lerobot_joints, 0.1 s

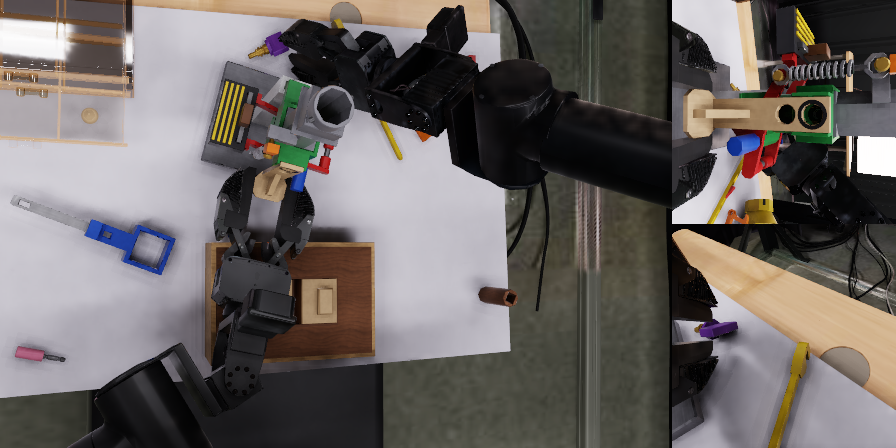R joints 74 -160 -39 -89 148 -5 -3, 558 -1 62, 40 48 -78, -63 -48 -62, 18. L joints 9 41 -49 -133 24 12 47, 374 45 119, 94 -23 -25, -24 -97 0, 40. Camera 292 202 876, 4 -30 -95, -1 -95 30
{"right_j1.pos": 74.1, "right_j2.pos": -160.5, "right_j3.pos": -38.8, "right_j4.pos": -88.6, "right_j5.pos": 147.9, "right_j6.pos": -5.1, "right_j7.pos": -3.0, "right_grip.pos": 21, "left_j1.pos": 8.6, "left_j2.pos": 40.7, "left_j3.pos": -49.2, "left_j4.pos": -132.8, "left_j5.pos": 24.0, "left_j6.pos": 11.7, "left_j7.pos": 46.6, "left_grip.pos": 48}

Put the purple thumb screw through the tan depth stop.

{"right_j1.pos": 75.4, "right_j2.pos": -161.3, "right_j3.pos": -39.1, "right_j4.pos": -86.5, "right_j5.pos": 148.0, "right_j6.pos": -4.5, "right_j7.pos": -3.1, "right_grip.pos": 22, "left_j1.pos": 8.6, "left_j2.pos": 40.7, "left_j3.pos": -49.2, "left_j4.pos": -132.8, "left_j5.pos": 24.0, "left_j6.pos": 11.7, "left_j7.pos": 46.6, "left_grip.pos": 0}
